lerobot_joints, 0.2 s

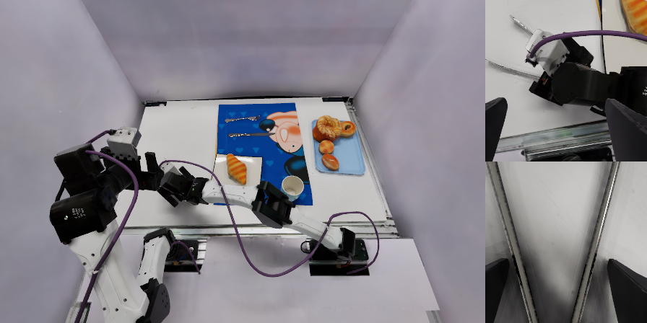R joints 72 155 134 -25 16 15, 239 307 24, 47 56 -68, 77 -63 2, 84. L joints 21 44 81 -76 24 19, 166 306 335, 80 -13 -58, -15 -99 1, 81. Camera -122 23 863, 51 2 -86, 0 -100 -2
{"right_j1.pos": 71.8, "right_j2.pos": 154.8, "right_j3.pos": 134.3, "right_j4.pos": -24.6, "right_j5.pos": 16.2, "right_j6.pos": 14.6, "right_grip.pos": 99, "left_j1.pos": 21.0, "left_j2.pos": 44.5, "left_j3.pos": 80.8, "left_j4.pos": -76.0, "left_j5.pos": 24.3, "left_j6.pos": 18.8, "left_grip.pos": 95}

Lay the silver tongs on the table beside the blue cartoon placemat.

{"right_j1.pos": 72.0, "right_j2.pos": 150.2, "right_j3.pos": 133.4, "right_j4.pos": -28.0, "right_j5.pos": 16.1, "right_j6.pos": 15.0, "right_grip.pos": 100, "left_j1.pos": 21.0, "left_j2.pos": 44.5, "left_j3.pos": 80.8, "left_j4.pos": -76.0, "left_j5.pos": 24.3, "left_j6.pos": 18.8, "left_grip.pos": 95}
